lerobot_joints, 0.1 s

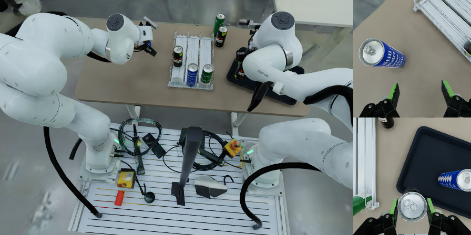R joints 14 -43 10 -158 -2 134 26, 365 -267 171, 34 0 -94, -1 -100 0, 53. L joints -20 -18 -1 -157 0 170 15, 476 229 99, 47 -17 -86, -55 -82 -14, 84. Camera -305 16 907, 43 3 -90, 8 -100 1
{"right_j1.pos": 14.2, "right_j2.pos": -43.3, "right_j3.pos": 10.1, "right_j4.pos": -158.3, "right_j5.pos": -2.1, "right_j6.pos": 133.6, "right_j7.pos": 26.0, "right_grip.pos": 64, "left_j1.pos": -19.7, "left_j2.pos": -17.6, "left_j3.pos": -1.2, "left_j4.pos": -156.9, "left_j5.pos": -0.3, "left_j6.pos": 169.6, "left_j7.pos": 14.5, "left_grip.pos": 99}

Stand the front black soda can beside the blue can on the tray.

{"right_j1.pos": 11.8, "right_j2.pos": -39.6, "right_j3.pos": 7.5, "right_j4.pos": -157.9, "right_j5.pos": -3.8, "right_j6.pos": 137.4, "right_j7.pos": 22.9, "right_grip.pos": 15, "left_j1.pos": -19.7, "left_j2.pos": -17.6, "left_j3.pos": -1.2, "left_j4.pos": -156.9, "left_j5.pos": -0.3, "left_j6.pos": 169.6, "left_j7.pos": 14.5, "left_grip.pos": 100}
